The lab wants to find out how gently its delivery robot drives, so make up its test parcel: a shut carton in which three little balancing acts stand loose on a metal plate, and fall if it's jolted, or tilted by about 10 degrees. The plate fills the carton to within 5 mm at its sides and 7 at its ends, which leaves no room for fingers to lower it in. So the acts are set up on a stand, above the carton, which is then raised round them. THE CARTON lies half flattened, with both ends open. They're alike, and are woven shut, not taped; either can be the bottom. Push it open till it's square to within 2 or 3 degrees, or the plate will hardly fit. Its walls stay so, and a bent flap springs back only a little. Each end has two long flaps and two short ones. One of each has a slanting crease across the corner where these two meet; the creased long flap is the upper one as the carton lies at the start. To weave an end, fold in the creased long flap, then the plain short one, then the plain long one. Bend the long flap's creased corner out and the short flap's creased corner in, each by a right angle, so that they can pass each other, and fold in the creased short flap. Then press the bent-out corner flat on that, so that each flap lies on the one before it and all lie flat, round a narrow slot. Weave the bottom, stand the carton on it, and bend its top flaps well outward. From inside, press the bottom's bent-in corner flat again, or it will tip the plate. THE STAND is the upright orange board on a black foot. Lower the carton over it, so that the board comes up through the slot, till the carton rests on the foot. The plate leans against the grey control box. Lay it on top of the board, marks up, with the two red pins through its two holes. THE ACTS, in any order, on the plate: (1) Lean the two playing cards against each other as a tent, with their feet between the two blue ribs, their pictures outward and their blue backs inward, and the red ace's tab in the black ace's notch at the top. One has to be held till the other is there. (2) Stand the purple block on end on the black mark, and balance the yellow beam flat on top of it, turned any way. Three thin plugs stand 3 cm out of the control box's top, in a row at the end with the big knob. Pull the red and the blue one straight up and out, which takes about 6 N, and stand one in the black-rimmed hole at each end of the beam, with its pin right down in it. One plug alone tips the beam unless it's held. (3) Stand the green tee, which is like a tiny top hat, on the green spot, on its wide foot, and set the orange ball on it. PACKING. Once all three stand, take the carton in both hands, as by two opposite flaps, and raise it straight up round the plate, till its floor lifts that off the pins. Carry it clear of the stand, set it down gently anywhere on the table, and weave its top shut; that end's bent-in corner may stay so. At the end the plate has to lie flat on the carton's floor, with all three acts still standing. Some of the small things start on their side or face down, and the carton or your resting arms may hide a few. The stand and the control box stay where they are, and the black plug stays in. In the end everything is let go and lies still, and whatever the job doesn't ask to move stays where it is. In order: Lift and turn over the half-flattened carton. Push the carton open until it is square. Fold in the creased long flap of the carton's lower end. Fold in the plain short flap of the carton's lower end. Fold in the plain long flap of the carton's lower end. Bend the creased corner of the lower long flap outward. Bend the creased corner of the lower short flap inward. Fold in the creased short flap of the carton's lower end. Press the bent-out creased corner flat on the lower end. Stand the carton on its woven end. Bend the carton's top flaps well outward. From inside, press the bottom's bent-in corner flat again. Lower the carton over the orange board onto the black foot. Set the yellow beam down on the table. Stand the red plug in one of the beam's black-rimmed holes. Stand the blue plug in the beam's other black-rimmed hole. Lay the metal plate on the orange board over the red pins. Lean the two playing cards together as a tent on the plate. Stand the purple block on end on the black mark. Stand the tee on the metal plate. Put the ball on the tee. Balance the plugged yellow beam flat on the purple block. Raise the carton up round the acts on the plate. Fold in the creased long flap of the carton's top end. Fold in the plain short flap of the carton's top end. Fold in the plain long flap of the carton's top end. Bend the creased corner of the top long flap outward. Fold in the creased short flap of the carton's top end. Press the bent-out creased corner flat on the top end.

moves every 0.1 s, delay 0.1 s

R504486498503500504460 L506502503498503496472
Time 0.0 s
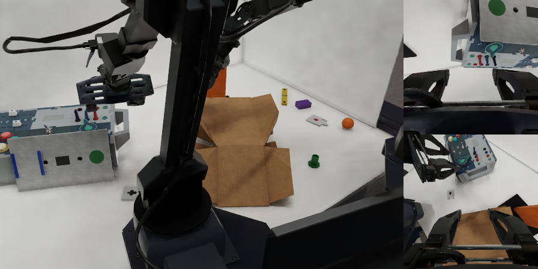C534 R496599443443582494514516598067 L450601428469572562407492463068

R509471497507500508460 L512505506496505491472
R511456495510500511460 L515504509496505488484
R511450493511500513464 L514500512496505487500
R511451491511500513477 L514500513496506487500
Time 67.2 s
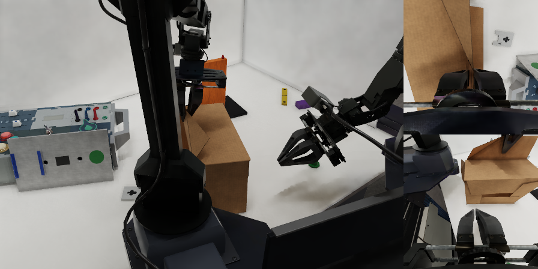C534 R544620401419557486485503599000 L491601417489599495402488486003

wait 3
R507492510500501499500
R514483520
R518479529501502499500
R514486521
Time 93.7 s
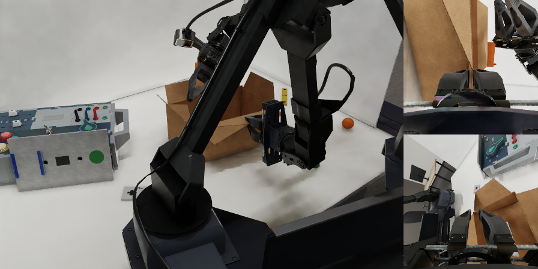C534 R494605444454556431482570569017 L529617435453516587495401515002

hold
R513494498500503499536 L500500500500500500525
R527488498499507498536 L500500500500500500525
R536485498499510497523 L500500500500500500517
R527491500499508498505
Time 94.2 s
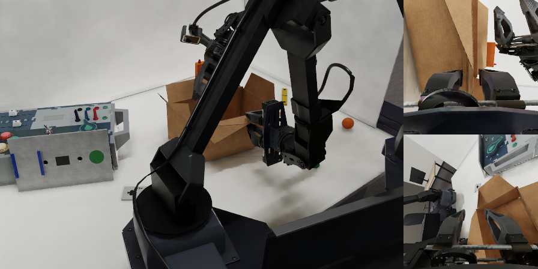C534 R500601443452557433486570570049 L529617435453516587494401515025

R527493499499508497500 L502505496
R532493497498509496500 L504511493
R537489498498511496500 L506516491
R526494500498508497500 L505512493
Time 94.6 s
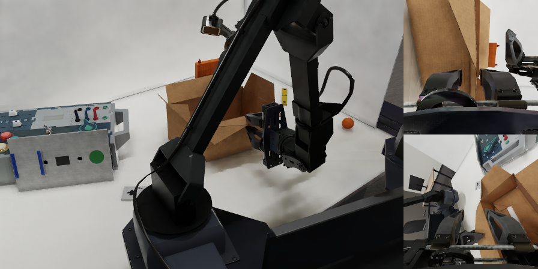C534 R510596443446558438495570571052 L529619433453516587494401515026

R528497501497509497500 L504506497
R533497500497511496500 L503504499
R538494500497513495500 L503503500
R540495503497515494500 L507502490
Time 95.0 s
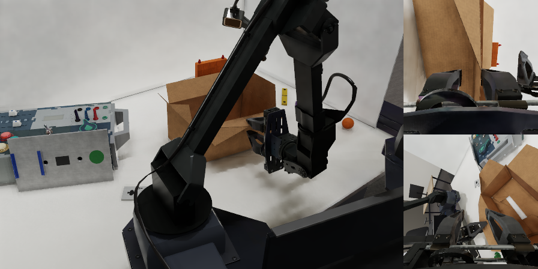C534 R521591444441558445505572570052 L530620432453515587495401514027

R541498505497516494500 L511501479
R534502505497514495500 L513499477
R531505507496514494500 L508484480500500498500
R531507507496515494500 L501471484499498497500
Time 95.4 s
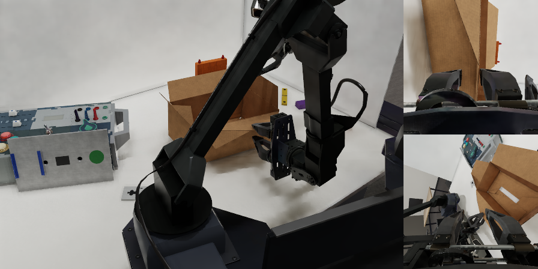C534 R534586445434560455520572566052 L533620426454516587494401515027

R527508507496513494500 L499467487499498496500
R526511511496515494500 L488473486498496490500
R527514513495518493500 L479480485497495484500
R526519518495521492500 L473484484496493480500
